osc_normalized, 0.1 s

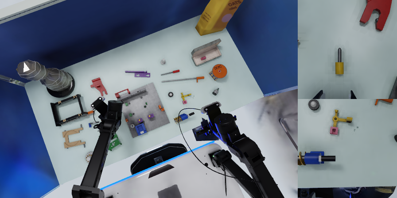R 221 -282 194, 47 -1 -88, -1 -100 0, 33. L 436 132 56, 45 20 -87, 40 -92 0, 26. Camera 284 -35 968, 14 -6 -99, -37 -93 0

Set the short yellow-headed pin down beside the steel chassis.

[0.001, 0.003, 0.000, -0.003, -0.004, 0.003, 0.25, 0.015, 0.008, -0.034, -0.001, -0.022, 0.010, 0.43]
